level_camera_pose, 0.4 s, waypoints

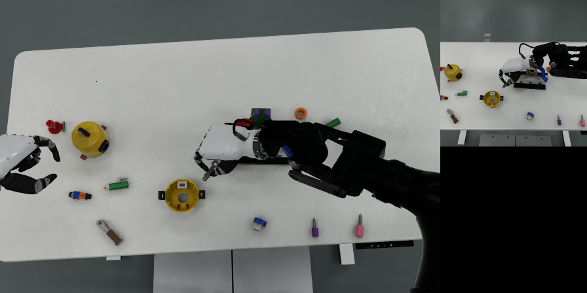R -24 841 204, -37 75 -54, -83 -1 56, 7, tips -41 133 185, -46 164 204, -49 122 151, -69 128 142, -89 134 133. L -320 740 190, 65 76 -1, 11 -9 99, 24, tips 37 99 198, 41 158 210, 44 111 155, 65 115 148, 87 119 142. Camera 959, 0 95 30, 100 0 0
R494710301463575446417499556007t500500500i500500500m500500500r500500500l500500500 L420685297565576499511491599024t500500500i500500500m500500500r500500500l500500500

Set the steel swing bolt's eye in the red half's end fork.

R494711304462576447418499557000t500499500i500501500 L420685297565576499511491599025t500501500i500499500
